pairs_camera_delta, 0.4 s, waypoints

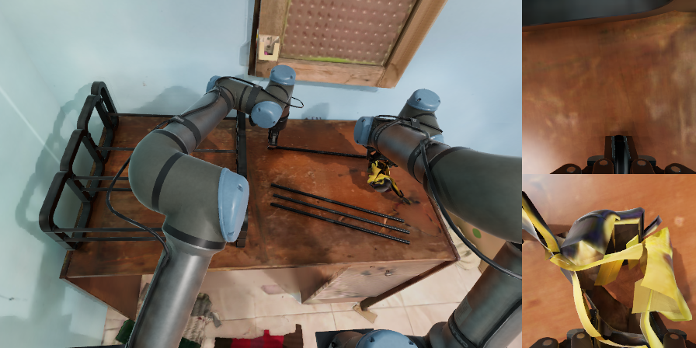R 413 -27 1041, -10 57 82, -97 -25 5, 45. L 37 -107 1095, -10 57 82, 5 -82 57, 11. Camera 856, 10 -56 -82

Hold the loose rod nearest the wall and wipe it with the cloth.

R: position x=-3 y=+8 z=+13 rotation rx=+0.3 ry=+0.1 rz=+0.0 grip=-38 | L: position x=+0 y=+2 z=+1 rotation rx=+0.6 ry=-0.6 rz=-1.0 grip=-11
